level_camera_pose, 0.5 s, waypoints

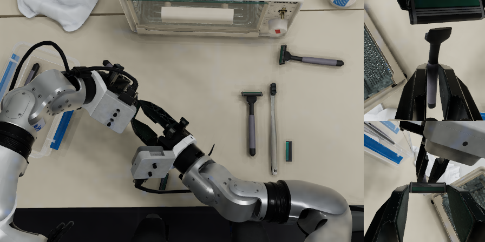R -100 729 136, -72 15 68, 40 -71 58, 38. L -132 759 193, 46 85 26, -57 51 -65, 11. Camera 842, -4 99 17, 100 4 0
R475682284428515568540429558038 L467690298546585526443551435011

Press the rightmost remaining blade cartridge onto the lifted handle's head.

R475684285429516568540429558000 L467690298546585526443551435000
